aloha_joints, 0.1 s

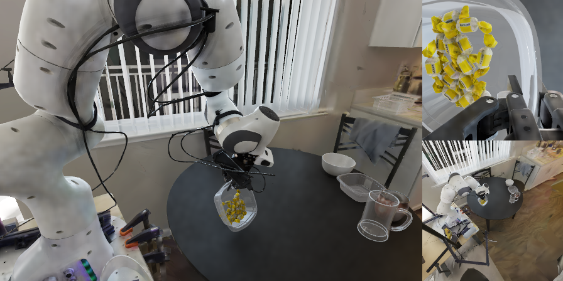R joints -51 32 46 -133 1 149 -19, 492 45 157, -7 40 -91, -17 90 41, 15. Camera 38 -508 652, 52 76 -40, 83 -56 0
[-0.891, 0.556, 0.797, -2.329, 0.021, 2.597, -0.334, 0.17]

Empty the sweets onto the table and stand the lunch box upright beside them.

[-0.887, 0.550, 0.791, -2.330, 0.019, 2.598, -0.331, 0.00]
